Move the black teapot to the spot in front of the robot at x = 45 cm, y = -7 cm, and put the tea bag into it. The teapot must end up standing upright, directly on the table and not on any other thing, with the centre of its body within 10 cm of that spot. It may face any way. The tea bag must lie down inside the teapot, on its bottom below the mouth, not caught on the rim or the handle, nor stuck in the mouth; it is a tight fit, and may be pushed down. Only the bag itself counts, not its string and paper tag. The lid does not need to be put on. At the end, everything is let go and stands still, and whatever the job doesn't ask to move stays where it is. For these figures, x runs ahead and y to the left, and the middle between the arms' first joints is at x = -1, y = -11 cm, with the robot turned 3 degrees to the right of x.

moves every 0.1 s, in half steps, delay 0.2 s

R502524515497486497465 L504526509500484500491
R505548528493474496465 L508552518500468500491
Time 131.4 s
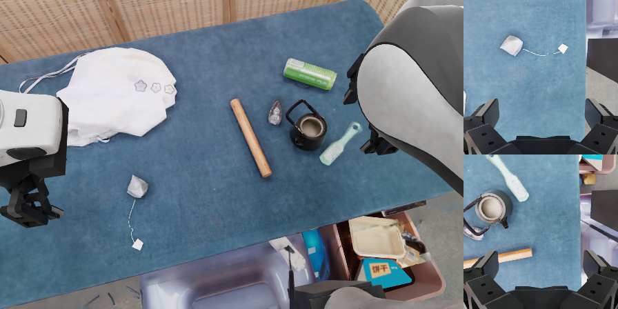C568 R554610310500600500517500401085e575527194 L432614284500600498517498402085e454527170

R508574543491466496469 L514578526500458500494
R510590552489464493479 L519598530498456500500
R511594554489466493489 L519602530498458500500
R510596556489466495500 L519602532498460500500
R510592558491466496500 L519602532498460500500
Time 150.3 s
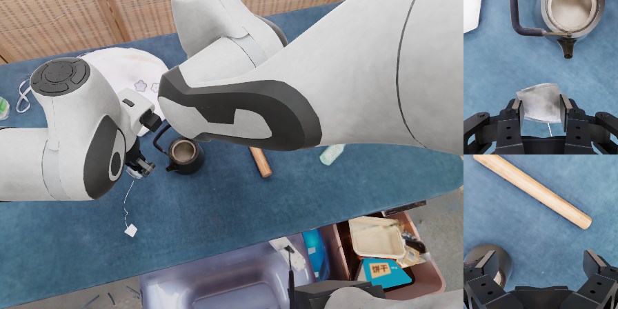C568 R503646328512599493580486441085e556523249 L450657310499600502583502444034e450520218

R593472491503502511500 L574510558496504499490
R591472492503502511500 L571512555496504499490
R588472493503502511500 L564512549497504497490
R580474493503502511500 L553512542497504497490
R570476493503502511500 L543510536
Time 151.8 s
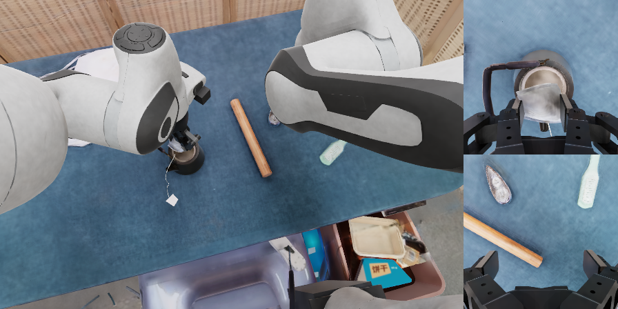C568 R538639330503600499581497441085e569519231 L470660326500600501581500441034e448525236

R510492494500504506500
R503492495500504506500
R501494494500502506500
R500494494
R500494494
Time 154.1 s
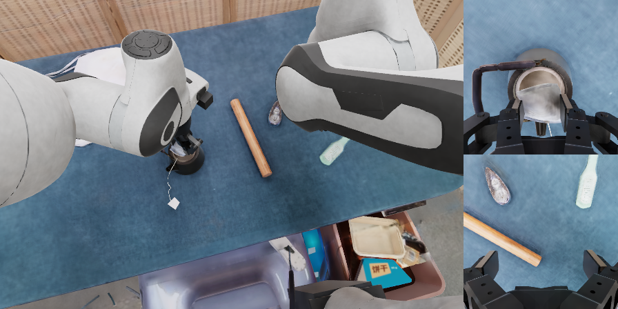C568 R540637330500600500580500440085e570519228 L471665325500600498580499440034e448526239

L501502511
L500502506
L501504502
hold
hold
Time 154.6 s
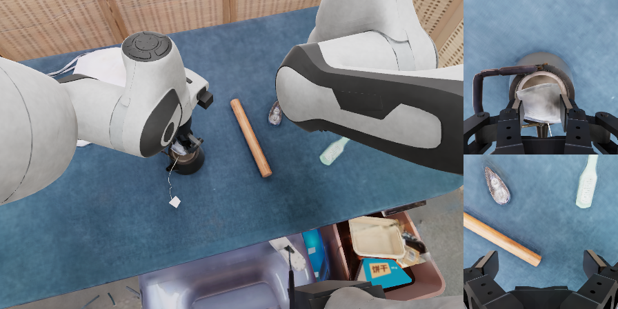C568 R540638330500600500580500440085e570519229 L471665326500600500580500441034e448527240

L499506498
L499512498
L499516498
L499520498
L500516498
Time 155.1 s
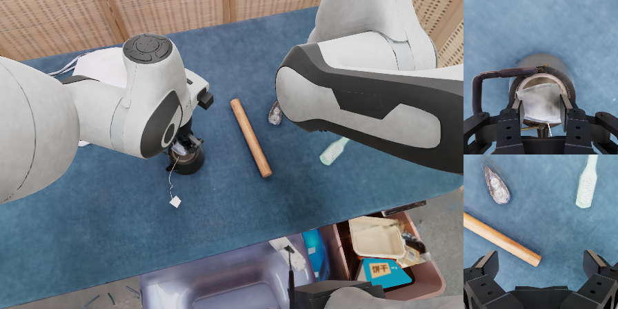C568 R540638330500600500580500440085e570519229 L471666326500600500580500440034e448527241

L500516498
L500514498
L500510498
L500506498
hold
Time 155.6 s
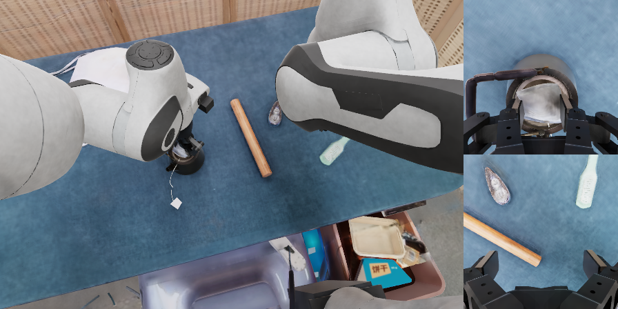C568 R540637330500600500580500440085e570519229 L471669326500600500580500440034e447529243

L498502500500502500520
L498502500500502500520
L498502500500502500520
L499502498500502500513
L500500500500502500505
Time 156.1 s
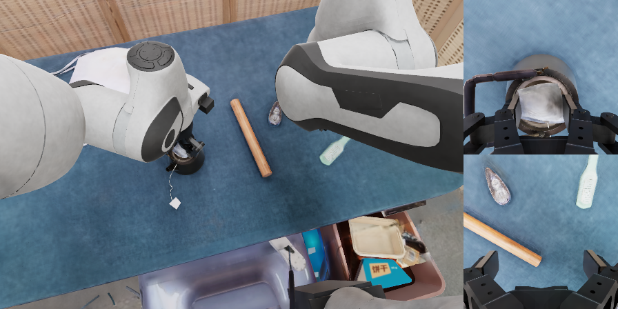C568 R540638330500600500580500440085e570519229 L471670326500600500580500440045e447529243

L500498500
hold
hold
hold
hold
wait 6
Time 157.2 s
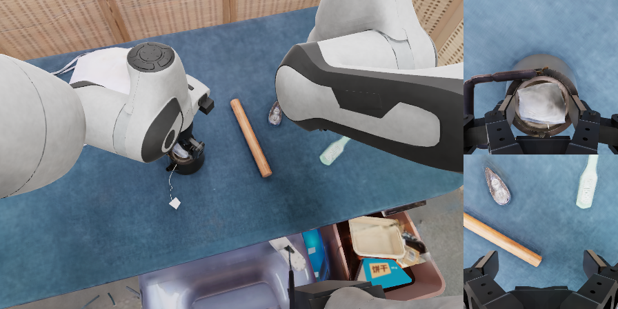C568 R540638330500600500580500440085e570519229 L471670326500600500580500440054e447529244

L499484498
L497470497
L495458497
L494450492
L495464486496498501460
L498480483494498500460
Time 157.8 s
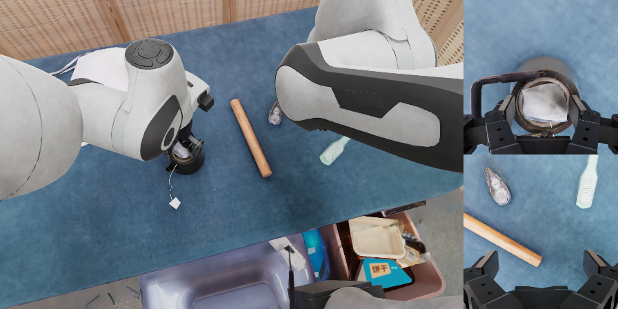C568 R540638330500600500580500440085e570519229 L471667327500600502579501439054e448528242

L501498482494498499460
L501508482494498499460
L501512482494496499468
L502516484494496499477
L501514486494496499486
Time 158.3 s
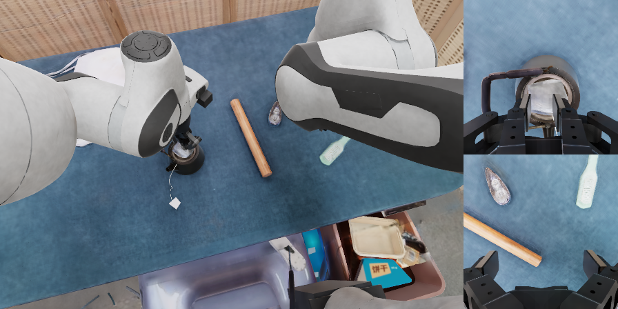C568 R540638330500600500580500440085e570519229 L470664327499600502579502439019e448527239

L501512488494496499495
L501510488
L502510490
L502510490
L502510490
L502508490
L502504492
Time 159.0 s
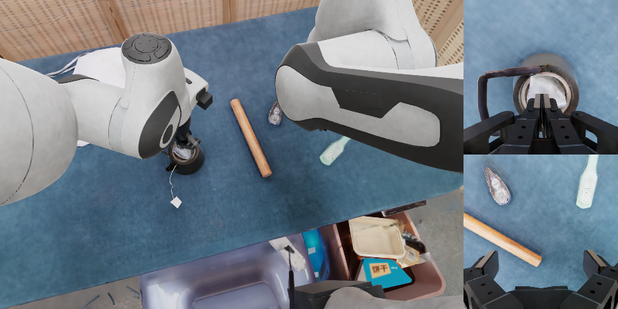C568 R540638330500600500580500440085e570519229 L470665327499600501579501439001e448527240

L501508494
L500514498
L500520500
L502524500
L501526504
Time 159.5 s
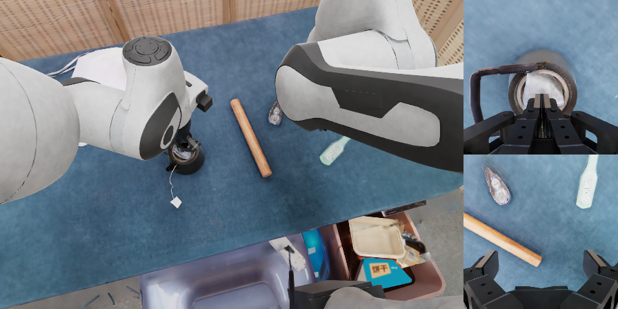C568 R540638330500600500580500440085e570519229 L470667325500600499580500440001e448528241

L500526508
L499524512
L497524514506500501499
L496520516506500501499
L496520516508500502499
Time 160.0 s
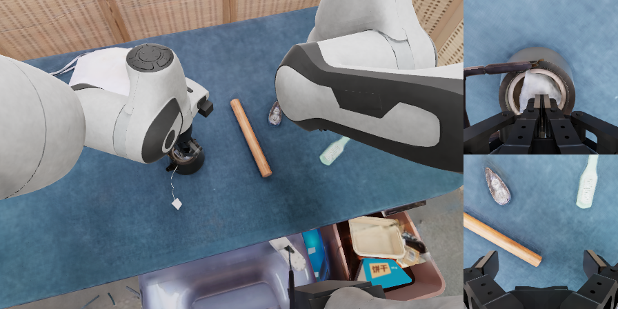C568 R540638330500600500580500440085e570519229 L471671324501600497580498440001e447529244

L496520516508500502499
L496518516506502501499
L499514514506502501499
L499510514506502501499
L499508514506502501499
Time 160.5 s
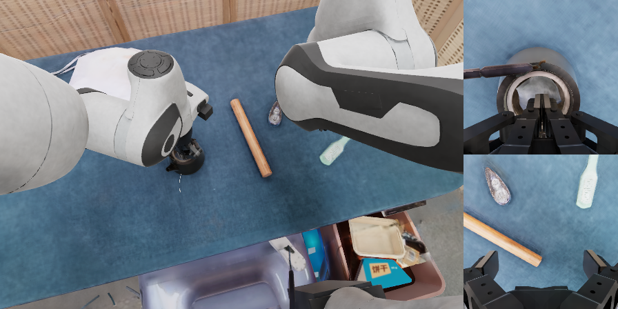C568 R540638330500600500580500440085e570519229 L470674324501600497580498440001e447530246

L499508514506500501499
L499508514506500501499
L499508514506500501499
L499508510
L500508506
L501506502
L501506502
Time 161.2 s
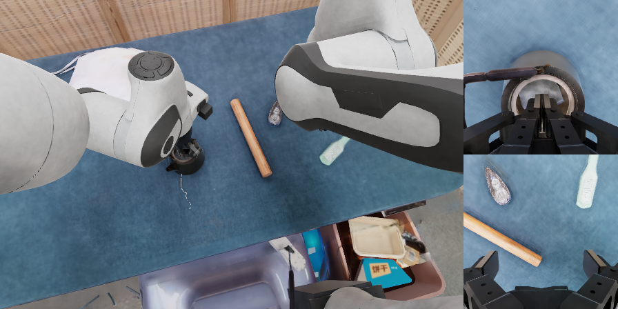C568 R540638330500600500580500440085e570519229 L470675325500600500580500440001e447530246

L501506502
L500486498
L501466496
L498432491
L497398487
L493362480498502500540
L490338473498504501540
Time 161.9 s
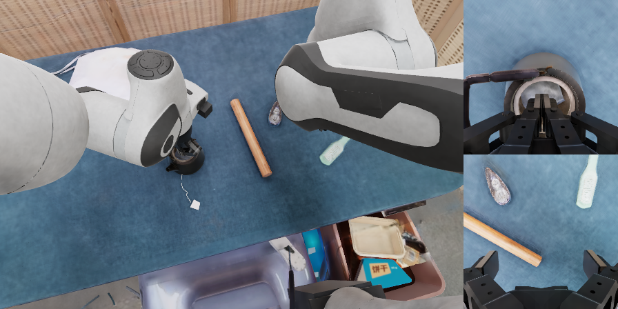C568 R540638330500600500580500440085e570519229 L470673326500600501581500441001e447529244

L487340470498506501540
L488350466500506502540
L492396467498506500540
L493436469496504499540
L497470470494504499540
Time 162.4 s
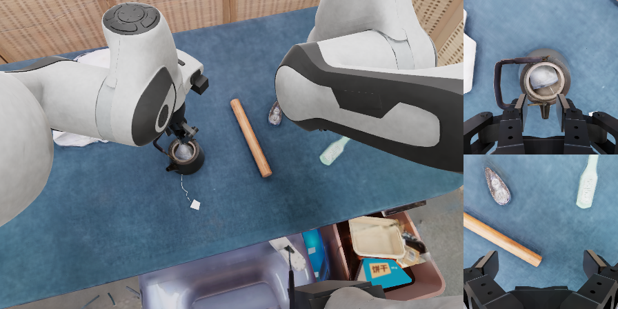C568 R540638330500600500580500440085e570519229 L469650326500600502581501442035e450523228

L499488473494504499537
L498492475494506499529
L500490475494506499520
L499488479496504499512
L498488485
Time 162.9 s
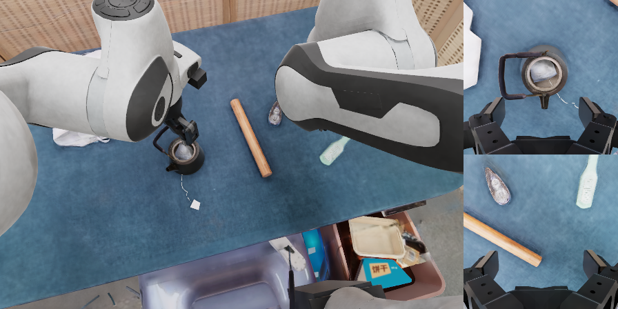C568 R540638330500600500580500440085e570519229 L469645324499600501581501441078e451521223

L498488491
L497492495
L499498498
hold
hold
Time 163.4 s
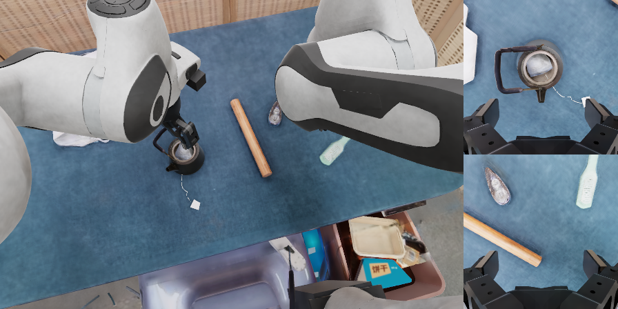C568 R540638330500600500580500440085e570519229 L468643322500600500580500440085e451521221

L501504502
L501502504
L501502504
L501502504
L501502504
L501502504
L501502504
L501502504
L501502504
L501502504
L501502504
L501502504
L501502504
L501500504
L501500504
L501498504
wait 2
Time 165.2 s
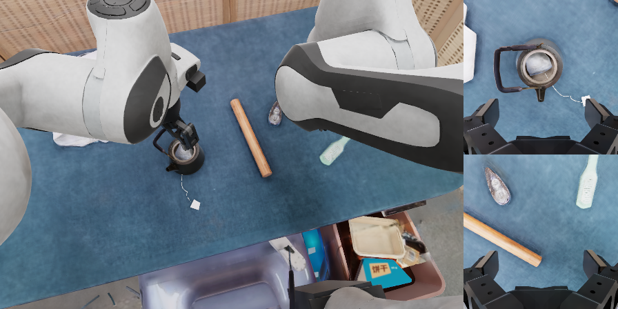C568 R540638330500600500580500440085e570519229 L468644322500600500580500440085e451521221

hold
hold
hold
hold
hold
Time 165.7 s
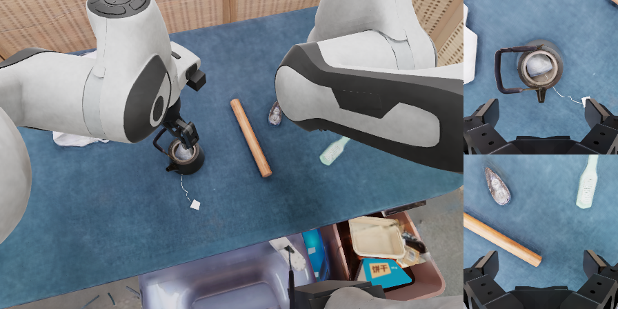C568 R540638330500600500580500440085e570519229 L469644322500600500580500440085e451521221

done
